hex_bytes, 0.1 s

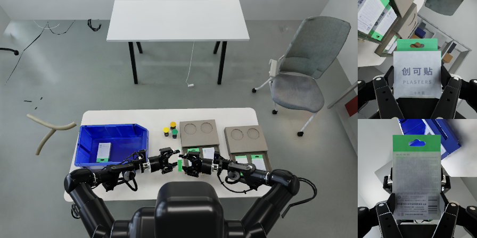R 20 1022 326, -96 18 22, 2 82 -57, 68. L 14 1042 357, 92 20 33, -2 -83 56, 72. Camera 1275, 1 87 49, 100 -1 0

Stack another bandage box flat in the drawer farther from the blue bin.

8008008008008008004558088097E580780A80B009
